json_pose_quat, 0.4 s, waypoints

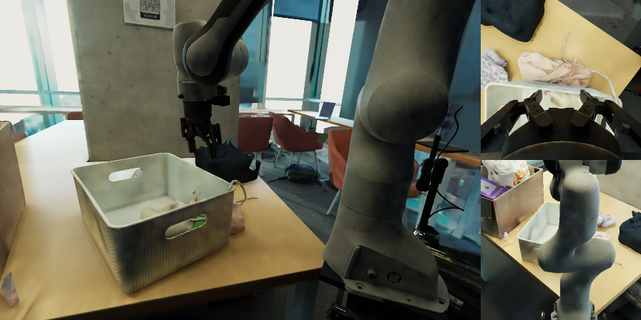R 440 -39 211, 0 -14 -99, -98 21 -3, 80. Camera 17 513 415, 45 -84 -30, -87 -49 5
{"arm": {"position": [0.440, -0.039, 0.211], "rotation": [0.046, 0.627, -0.776, 0.054], "gripper": 0.080}}

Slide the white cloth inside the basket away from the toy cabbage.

{"arm": {"position": [0.405, 0.040, 0.189], "rotation": [0.072, 0.581, -0.809, 0.052]}}
